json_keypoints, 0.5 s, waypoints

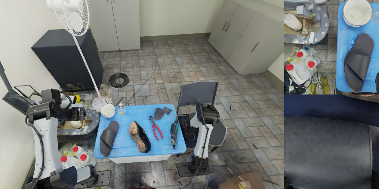R 321 -425 42, 28 -22 -93, -93 -28 -22, 79. L 271 359 508, 47 1 -88, 2 -100 -1, 98. Camera -110 9 1090, 65 -4 -76, -9 -100 -2
{"right": {"points": [287.2, -398.3, 153.5, 367.4, -410.8, 52.2, 275.2, -438.9, 30.8]}, "left": {"points": [215.3, 357.7, 614.1, 272.3, 300.0, 507.7, 270.4, 418.2, 508.3]}}

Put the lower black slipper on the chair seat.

{"right": {"points": [276.4, -394.0, 181.3, 345.1, -405.3, 73.4, 258.5, -430.9, 59.6]}}
